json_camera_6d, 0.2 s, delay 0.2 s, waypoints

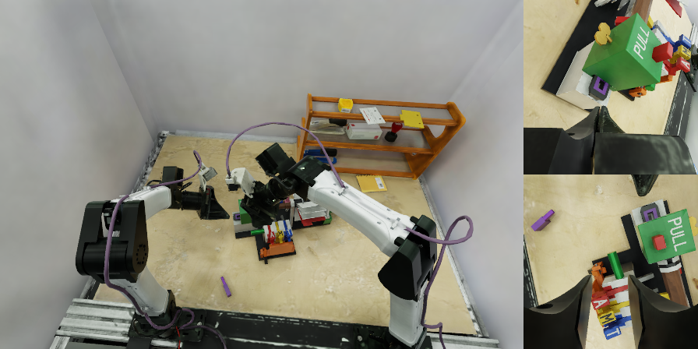R -17 121 717, -62 48 62, 16 -70 70, 37. L -116 127 817, 91 11 40, 39 12 -91, 0. Camera 819, 2 -62 -79
{"right": {"position": [-0.017, 0.121, 0.717], "rotation": [-0.765, -0.531, -0.364, 0.155, -0.701, 0.696], "gripper": 0.037}, "left": {"position": [-0.116, 0.127, 0.817], "rotation": [0.146, -0.987, -0.071, 0.392, 0.123, -0.912], "gripper": 0.000}}

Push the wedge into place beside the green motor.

{"right": {"position": [-0.046, 0.150, 0.685], "rotation": [-0.676, -0.727, -0.119, 0.540, -0.600, 0.590], "gripper": 0.030}, "left": {"position": [-0.116, 0.127, 0.817], "rotation": [0.151, -0.986, -0.067, 0.387, 0.121, -0.914], "gripper": 0.000}}
